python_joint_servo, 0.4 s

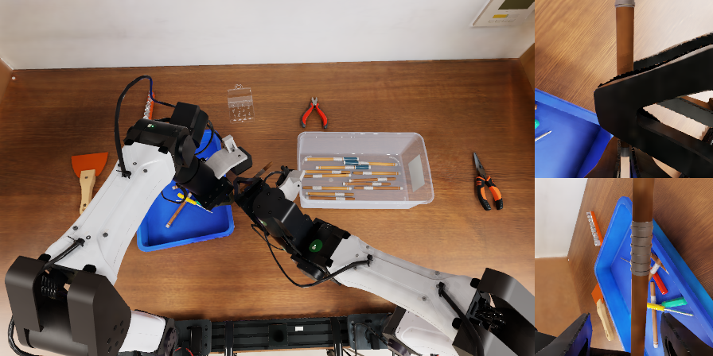R joints 53 87 44 12 13 89, 295 69 158, 69 52 -51, -32 -41 -85, 43. L joints -15 94 78 -71 26 34, 273 102 153, -11 -43 -90, -73 -58 37, 7. Camera 67 30 794, 37 -2 -93, -3 -100 1
right.servo_j([0.922, 1.513, 0.769, 0.204, 0.232, 1.561])
right.gripper.move(0.043)
left.servo_j([-0.266, 1.647, 1.354, -1.234, 0.450, 0.590])
left.gripper.move(0.007)

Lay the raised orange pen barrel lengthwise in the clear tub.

right.servo_j([0.917, 1.510, 0.743, 0.228, 0.243, 1.539])
right.gripper.move(0.044)
left.servo_j([-0.266, 1.650, 1.353, -1.233, 0.466, 0.589])
left.gripper.move(0.000)
